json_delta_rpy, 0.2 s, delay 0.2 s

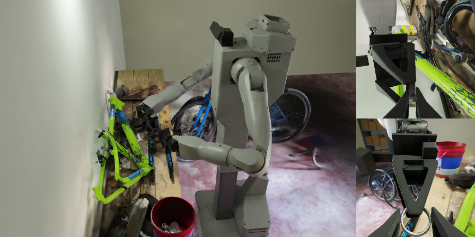R 490 96 229, -40 91 -10, 92 40 -3, 35. L 479 115 227, 39 -87 -30, -17 25 -95, 8. Camera 534 1576 1332, -9 -82 -56, -99 11 0

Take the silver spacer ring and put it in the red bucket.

{"right": {"position": {"x": 0.6, "y": -21.4, "z": -7.4}, "rotation": {"roll": -0.7, "pitch": 0.4, "yaw": -1.5}, "grip": 0.51}, "left": {"position": {"x": -4.9, "y": 25.9, "z": 5.2}, "rotation": {"roll": 0.9, "pitch": 1.5, "yaw": 1.4}, "grip": 0.00}}
